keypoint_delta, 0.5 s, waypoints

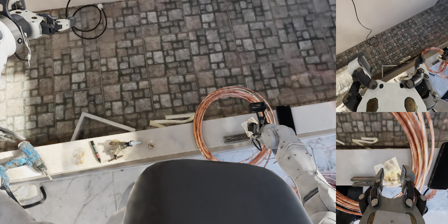R 410 1156 230, -6 91 42, 99 0 15, 47. L -297 544 398, 25 59 77, 95 1 -32, 120. Camera 1194, 0 97 24, 100 0 0

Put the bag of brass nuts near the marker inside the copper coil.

R499515503543499507457499494
